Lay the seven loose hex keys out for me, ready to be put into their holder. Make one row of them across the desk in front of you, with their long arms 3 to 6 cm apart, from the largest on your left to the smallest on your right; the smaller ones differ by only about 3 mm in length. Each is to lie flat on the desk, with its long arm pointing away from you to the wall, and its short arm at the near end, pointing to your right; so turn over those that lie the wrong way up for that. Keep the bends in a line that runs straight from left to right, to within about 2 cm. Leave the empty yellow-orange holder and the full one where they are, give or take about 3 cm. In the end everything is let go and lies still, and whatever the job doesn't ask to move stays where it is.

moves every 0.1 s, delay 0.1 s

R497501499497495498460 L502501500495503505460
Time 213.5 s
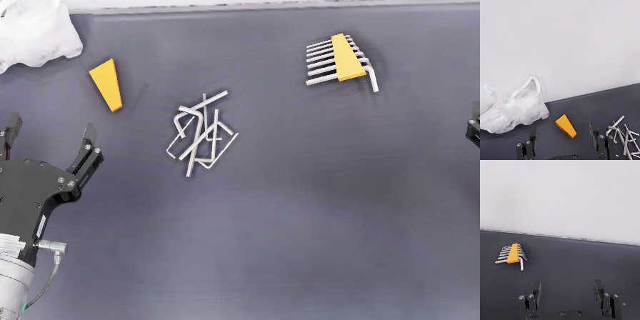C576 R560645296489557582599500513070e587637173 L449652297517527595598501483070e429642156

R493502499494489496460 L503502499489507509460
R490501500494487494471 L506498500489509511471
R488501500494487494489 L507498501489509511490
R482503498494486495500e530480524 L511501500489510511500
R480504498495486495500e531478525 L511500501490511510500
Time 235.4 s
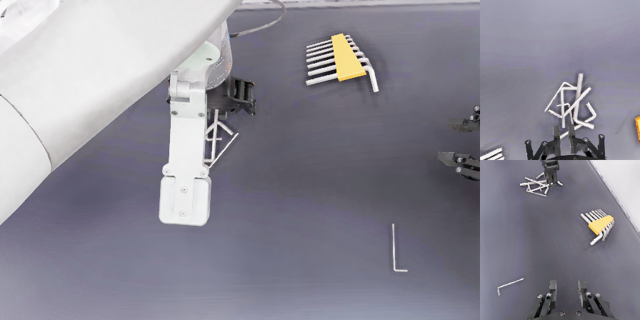C576 R548658290437574523535501594029e621597203 L487676306501600500400501508011e440582250

L500512500
L499511499
L499509499
L499508499
L498505499
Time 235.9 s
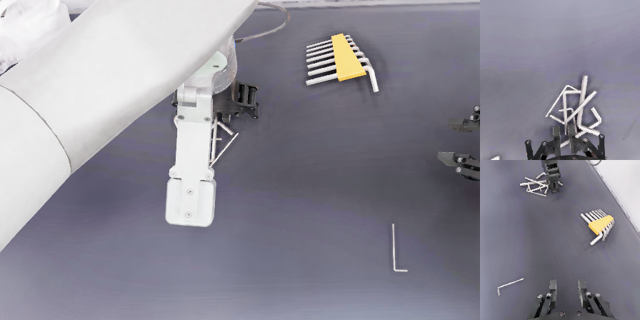C576 R548658290437574523535501594029e621597203 L487680306500600500400500508011e442584249

L499503499
L499502500500500500495
L499502500500500500495
L499502500500500500491
L498502500
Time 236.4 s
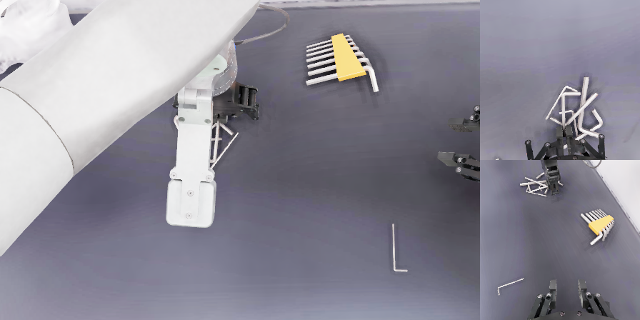C576 R548658290437574523535501594029e621597203 L487681306500600500400500508002e442584249

L499499500
L499495500
L500483500
L500473501
L501480502
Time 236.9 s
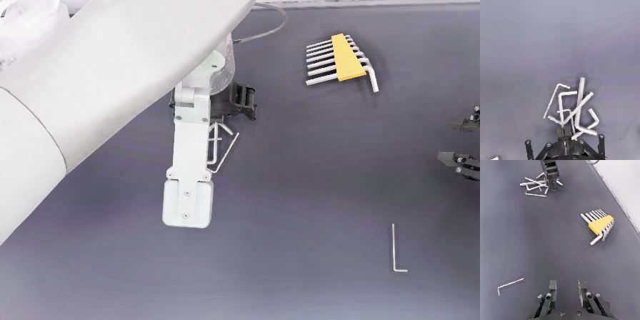C576 R548658290437574523535501594029e621597203 L487676306500600500400500508001e441583249

L501492502
hold
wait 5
R497499498504493502490 L502497498500498492500
R494498496507487504490 L504496496500497485500
R491497494508485505493 L501493494500496483500
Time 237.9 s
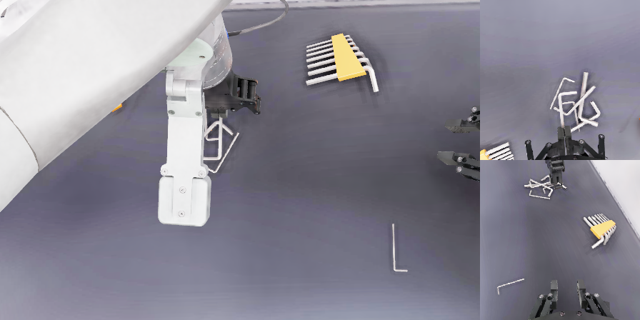C576 R546657289432570520524495597021e621597203 L489673305514599500401514505001e432581248

R487495493508485505500 L503491491499496482500
R482493490509485505500 L505489487499497481500
R480492489510486506500 L505488485499497482500
R478492488510486507500 L506488484499497482500
R478493487509486507500 L506488484499497482500
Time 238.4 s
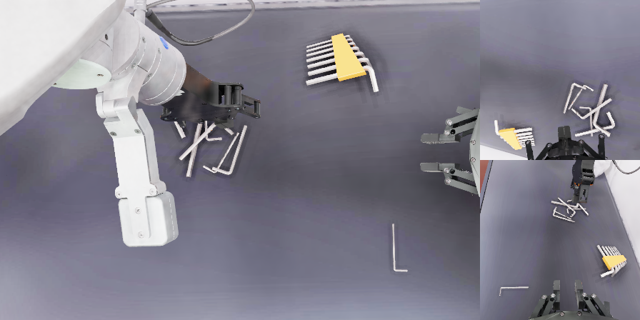C576 R538653284421560513499479598020e620599204 L493666299546589500411546499000e415582242

R478493488510486507500 L505489484498497482500
R479492488511487507500 L506489484497497482500
R479493488511488507500 L506490484497497482500
R479493488512488508500 L506490483498497482500
R478493488512488508500 L505491482497498482500
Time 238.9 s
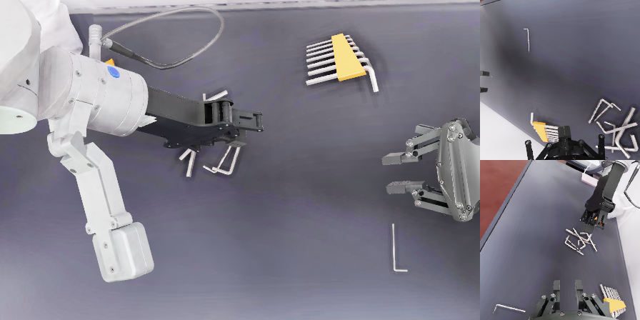C576 R528649279413548505481457589020e618602205 L497659291573569500432573492000e403588234

R478493488512489508500 L505491483497498482500
R478493488512490509500 L505492483497498482500e487520482
R479494488512490510500 L506492483497498482500e489521483
R479495488512491510500 L507492483496498482500
R478495488513492509500 L506493482496499482500
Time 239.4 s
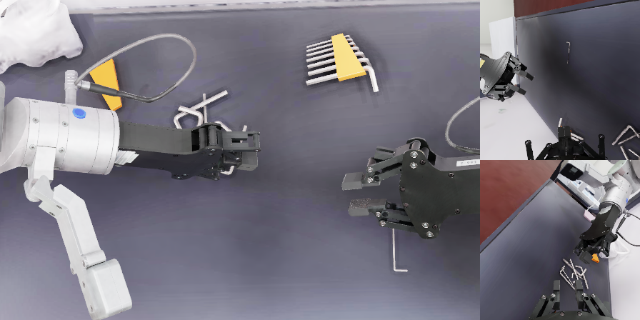C576 R519646274407536499475437574020e615606205 L500653285590544500457589487000e397595227

R479495488513492510500 L506493483496499482500
R482495489512492510500 L505495484496499483500
R489498494507496506500 L503499490497500490500
R490497495507496506500 L502500491497500490500
R490496495509495507500 L504496492498500488500
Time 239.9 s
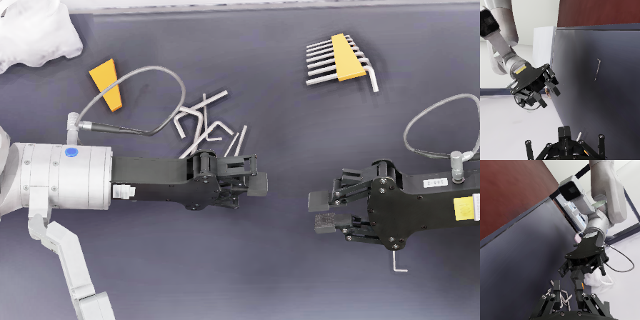C576 R511645269403524494477420555020e610613205 L503648279599516499484597481000e396602223

R490497495508496507500e488516497 L503500491497500489500
R492498496508497507500e488517496 L503499493497500489500
R492498496509497508500 L503499493497500489500
R491498496508497508500 L503499492497500489500
R492497496510497510500 L502499493497501485500
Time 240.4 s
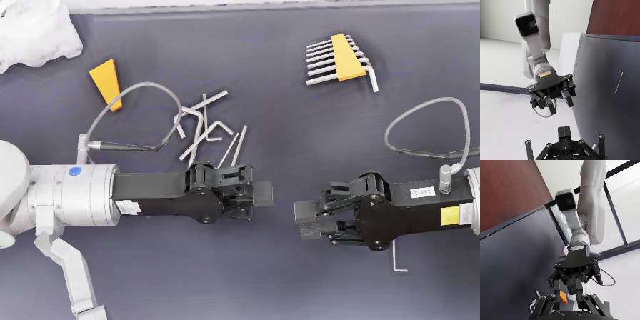C576 R508644268401513491485409539020e607616206 L504646275600495499505597477000e399609222

R493498496513496511500 L502500495496501483500
R496500497508497506500e508478520 L502504497497500490500e513512504
R501499499505498502500e507483514 L502504498498500497500e505502503
R503499502 L501503499
hold
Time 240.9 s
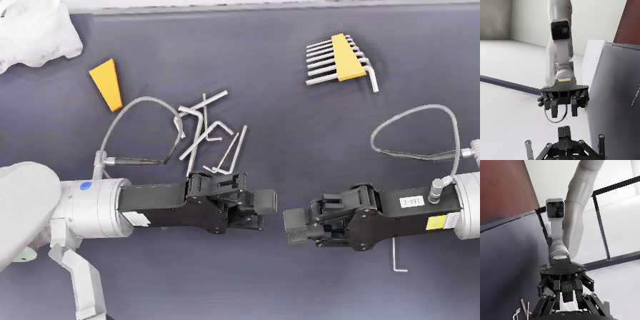C576 R507643267401507490491405529020e607614209 L504646275598482499517595474000e403613222

L500502499
L500502499
hold
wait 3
L500502501503500508514
L500504503505500516513
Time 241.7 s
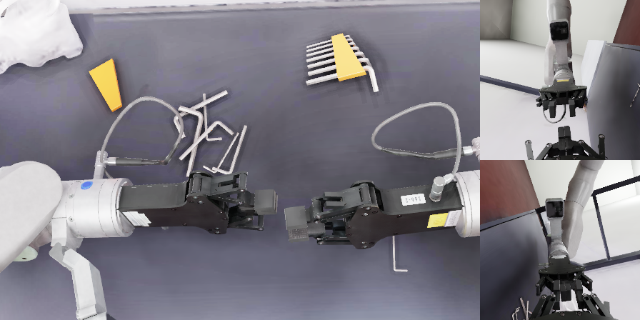C576 R507643267401507490491405529020e607614209 L505648274599487498512596474002e402611223

L497501508507499518511
L497503509507500518500
L497505512506500518500
L497506514506501518500
L496507515506501518500
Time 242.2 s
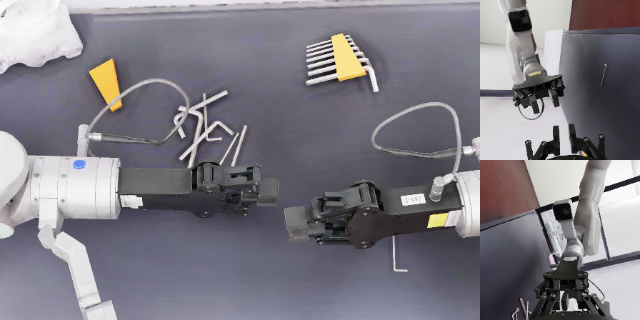C576 R507643267401507490491405529020e607614209 L503652279597524498476596486013e397601225

L496507515507501518500
L497508515507502517500
L497508514506503517500
L498509515505503518500
L498508516505503518500
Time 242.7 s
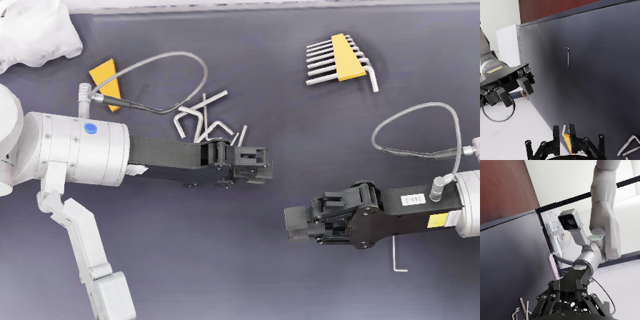C576 R507643267401507490491405529020e607614209 L501658285586552498448586497013e399595230

L498508515506503518500
L498509515506503518500
L498510514504504518500
L499510515504505518500
L498511515504505518500
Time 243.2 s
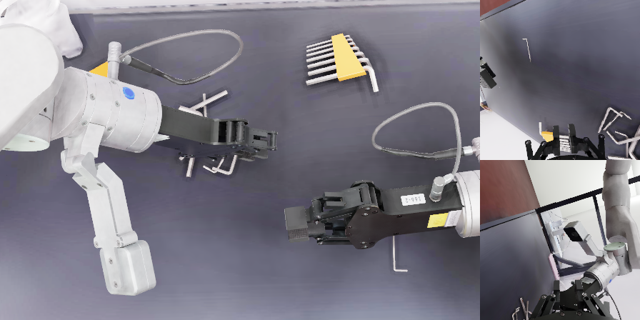C576 R507643267401507490491405529020e607614209 L499665292564577499423564508013e408589238

L498511514504505518500
L498511514503505518500
L499511513502505517500
L500507509502503510500
L500506507502503510500
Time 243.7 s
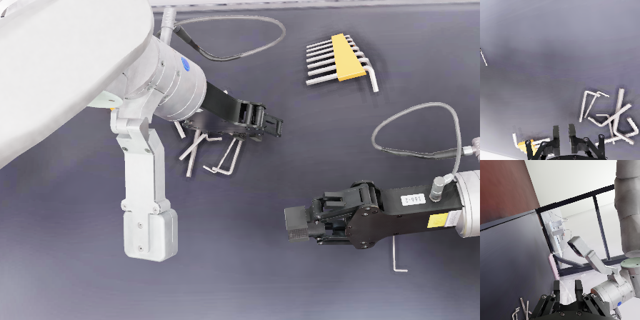C576 R507643267401507490491405529020e607614209 L497671299538593500409537519013e422584245

L497507508501504512500
L501505507501504511500
L499505507501503511500
L499505505501503511500
L500505505501504511500
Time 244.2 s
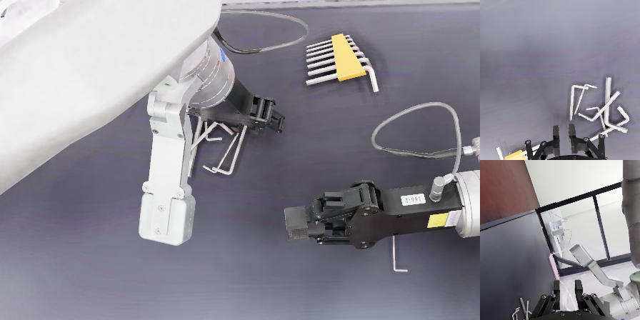C576 R507643267401507490491405529020e607614209 L496674302520598500405519525013e433583248

L500503503500503508500
L500502503500503511500
L498503504500505516500
L503501502500504510500
L503500501
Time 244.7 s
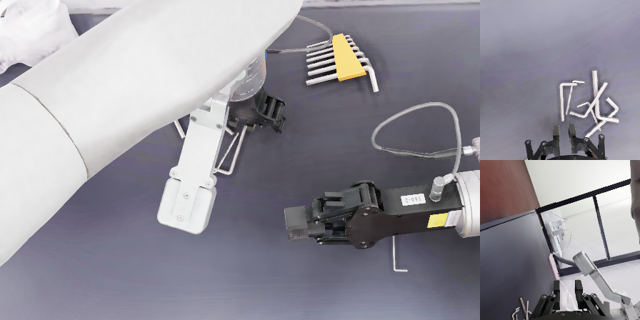C576 R507643267401507490491405529020e607614209 L496675303500600500405500532013e444583250

hold
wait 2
L499509502
L498518503
L499518500
L500512498
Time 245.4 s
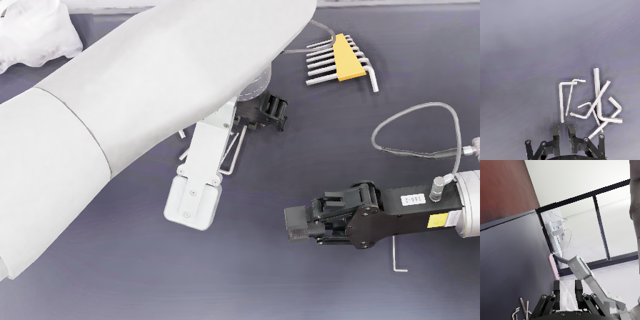C576 R507643267401507490491405529020e607614209 L495680304500600500405500531013e448585249

L501507499
L501506499
L501505499
L501505498
L501504498500500500495
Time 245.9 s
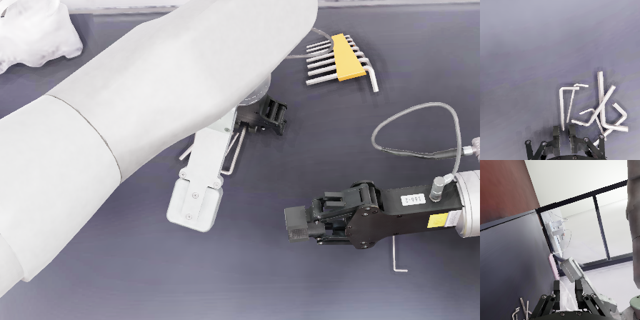C576 R507643267401507490491405529020e607614209 L495682304500600500405500531012e449587249

L501503499500500500495
L501503499
L501503499
L501503498500501500495
L500503498500500500495
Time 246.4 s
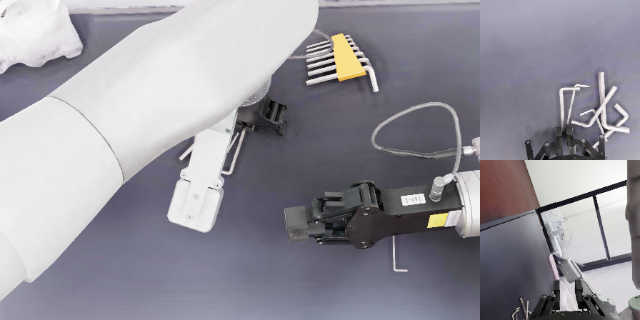C576 R507643267401507490491405529020e607614209 L495683304500600501405500531003e449587249

L501498498
L501493498
L501482499
L501473501
L501480502
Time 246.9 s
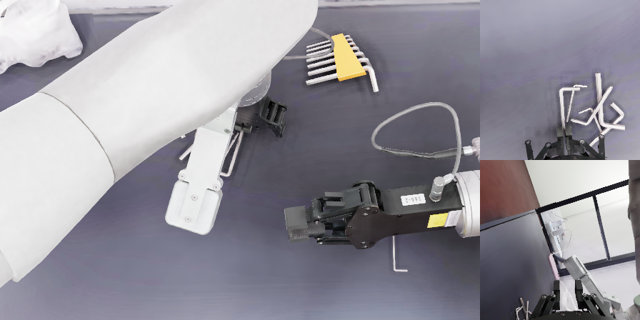C576 R507643267401507490491405529020e607614209 L495676304499600500405499531003e447585249

L501492502
hold
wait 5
R500500500501500501500 L502498498500499492499
R500500501502501502500 L503496497500498485499
R499501502503501503500 L499492497500496483499
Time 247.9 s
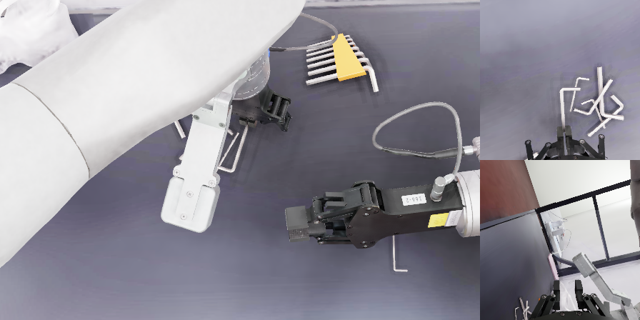C576 R507643267401505490492404527020e606614209 L497674303514599500405513529003e438583249

R499501502503501503500 L501490495499496482499
R499501503503501503500 L502489493499496482499
R499501504503502503500e499498503 L502488492499496482499
R499502504503502503500e500496504 L502487491499497482499
R501503504504501502500 L502487491499497482499
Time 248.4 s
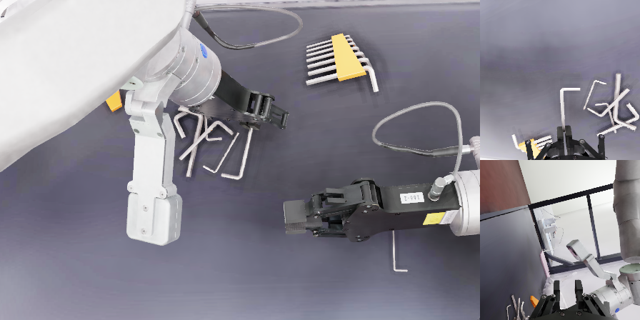C576 R506643269400501493498403522020e605615210 L499668300542591499412541523003e422584245

R501502506504501502500 L502488491498496482499
R499501505503502503500 L502488491498496482499
R499503504503502503500e500495506 L501489492498497483499e477506486
R499504504503502503500e501492509 L502489491498497483499e480506487
R501505504504501501500 L501491491498497483499
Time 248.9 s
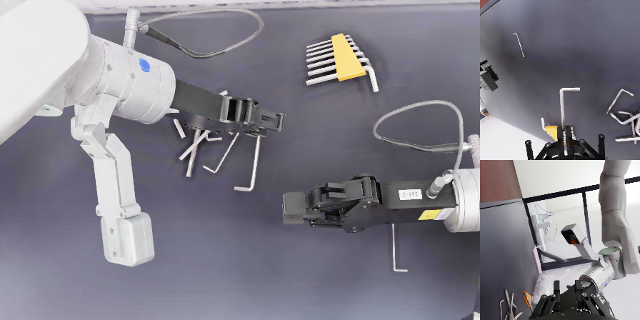C576 R506645271400496496503401516020e604615211 L501661296569572499429568517003e409588239

R501503505504501502500 L501492491497497482499
R499504505503501502500 L501491492497497482499
R498504505503502503500e497497508 L501491492497497483499
R499504504503502503500e497495509 L502492491497498483499
R500506503504501501500 L503493491497498483499
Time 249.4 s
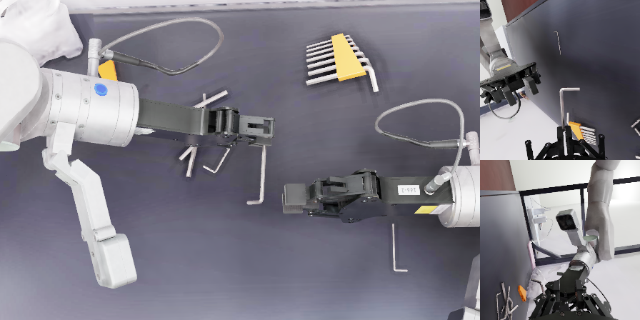C576 R506647274400492499508401510020e603614214 L503654291590543498457590509003e403595233

R500503503 L500498495498498490499
R499502502502500501500 L499498496498499492499
R499502502502500502500 L501494496499499490499
R499503502502501502500 L501497495498499490499
R499503501e498495506 L500500497498499494499
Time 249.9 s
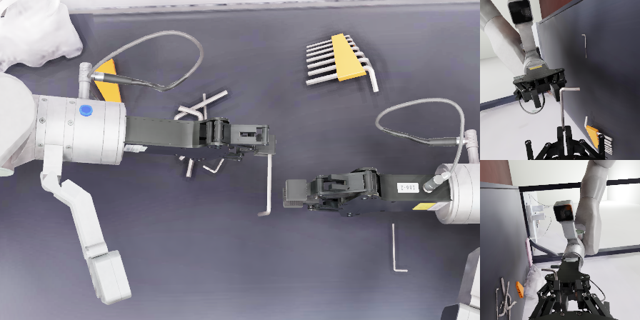C576 R506648275400490500510401506020e601614216 L504651289596528499473596506003e402599230

R499504500502500501500e498495507 L500499497498499491499
R500503502503500501500 L502495496498500486499
R500502502 L501500496498500490499
R499502500502501502500 L501501498497499489499
R499502500503501503500 L501498498497499485499
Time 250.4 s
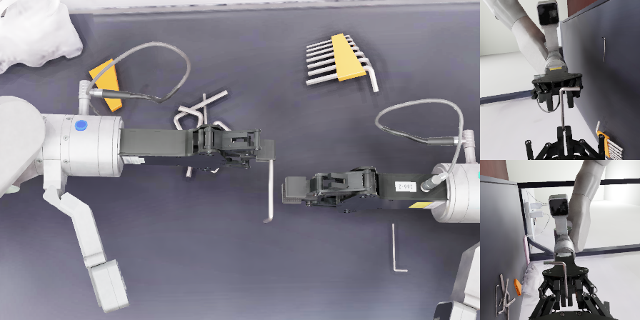C576 R506649276401487501513401502020e600614217 L504648287600505499495600501003e404605229

R499502499 L501503497497500491499
R499501499 L501504499
hold
hold
hold
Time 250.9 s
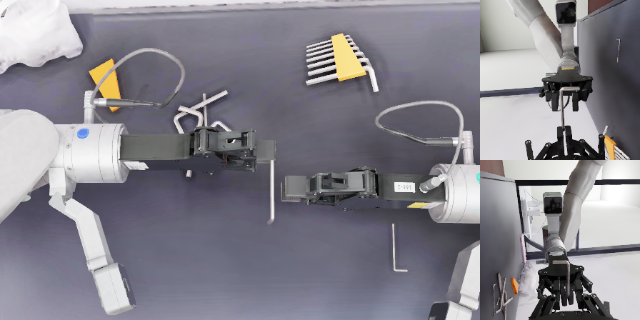C576 R506649276401486501514401501020e599614217 L504649287600500499500600499003e406608229

hold
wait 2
R495498498500500500495
R491496496500500500495
R488495497
R488497499
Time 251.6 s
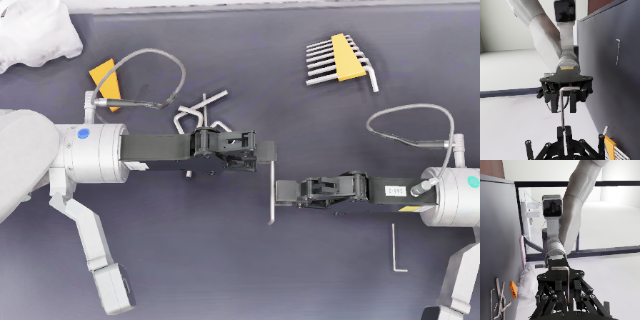C576 R503648275401486501514401501015e599615217 L504649287600500499500600499003e406608229

R491498500
R494498500
R497499501500500500484
R499499500500500500484
R500500500500500500492
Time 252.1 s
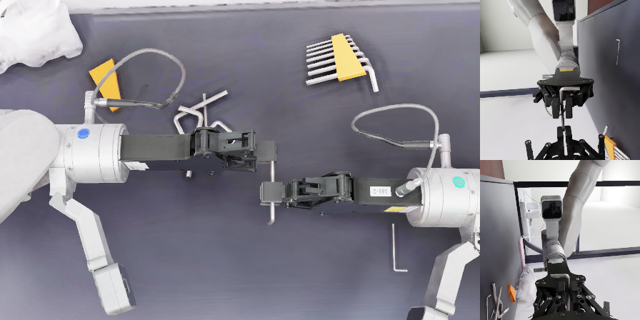C576 R500648275401486501514401501002e598615217 L504649287600500499500600499003e406608229

hold
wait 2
L500500500500500500514
L500500500500500500514
L500500500500500500512
hold
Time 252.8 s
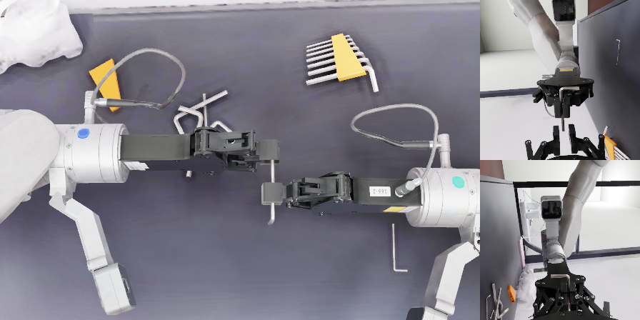C576 R500648275401486501514401501002e598615217 L504649287600500499500600499015e406607229

hold
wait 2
L491500500
L482500500
R500502500500500492498 L471501501
R500504499500500483498 L467502500
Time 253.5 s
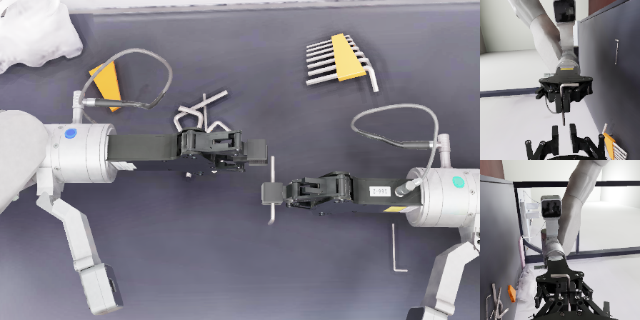C576 R500650275400495501505400502002e601613217 L497649287600500498500600499016e404605228

R502501498501500481498 L478503501502499506495
R502502497502500481498 L491504501504500512495
R501505496502500481498 L497499501505501513500e488479500
R501506496502499482498 L495500502504500513500
R501508495501499481498 L494503502504501513500
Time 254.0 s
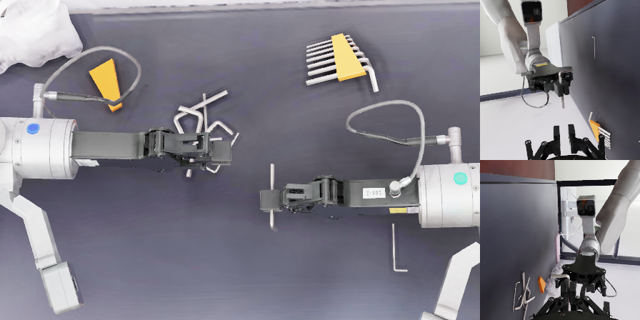C576 R500654273405530501470405502002e608606216 L492651288598520499480598506012e398599227

R500509495501500481498e507482506 L494502502505501513500
R500508495501499481498 L494503502504501513500
R501509495501499481498 L494502503504501513500
R500508496502499481498 L494504502504502513500
R499510495501499481498 L494503502504503513500
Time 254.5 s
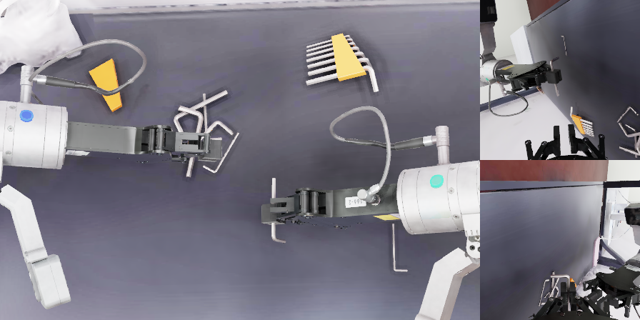C576 R502661271421562501438421503002e609599220 L489654289590544499457589514012e396593227

R497509495501499481498 L494504502504503513500
R497509495501499481498 L494504502504502513500
R497510494501498482498 L494505501503502513500
R497510494501498482498 L494504501503503513500e502484506
R497511494501499481498 L495504502503503513500e504483508
